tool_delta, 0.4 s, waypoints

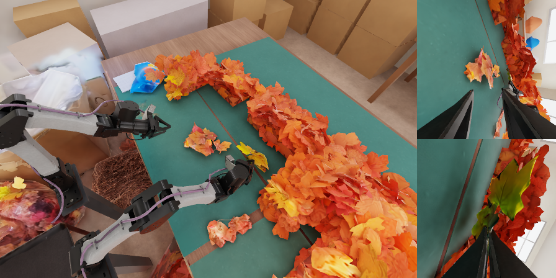R 187 769 371, 63 31 71, -1 -91 41, 1. L -191 692 498, 79 54 29, 58 -81 -10, 42. Camera 838, 0 84 54, 100 0 0

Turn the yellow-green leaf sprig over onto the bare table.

R495483508503495494499 L486503551483497475500
